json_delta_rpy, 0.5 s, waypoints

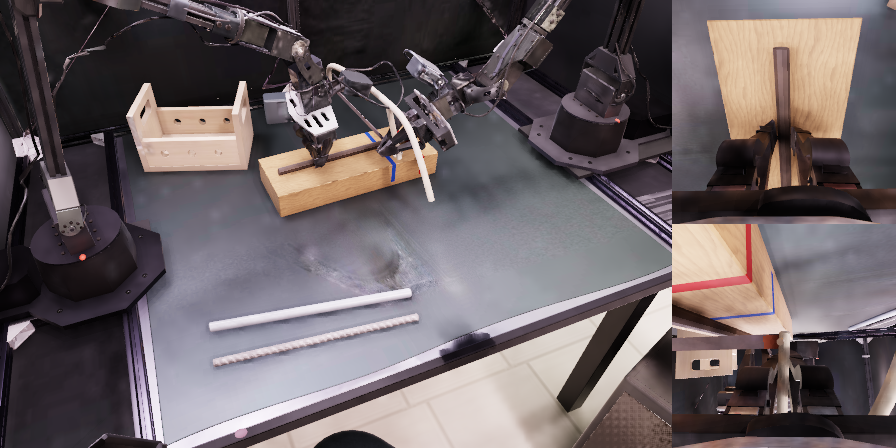R 35 -36 93, 7 90 -43, -99 10 6, 2. L 93 68 64, 0 -14 -99, 100 2 0, 12. Camera -619 305 596, 68 -26 -68, -36 -93 -1

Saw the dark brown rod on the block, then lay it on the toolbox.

{"right": {"position": {"x": -58.5, "y": -2.1, "z": 5.7}, "rotation": {"roll": 15.5, "pitch": 1.3, "yaw": -1.6}, "grip": 0.00}, "left": {"position": {"x": -0.2, "y": 0.1, "z": 0.0}, "grip": 0.00}}
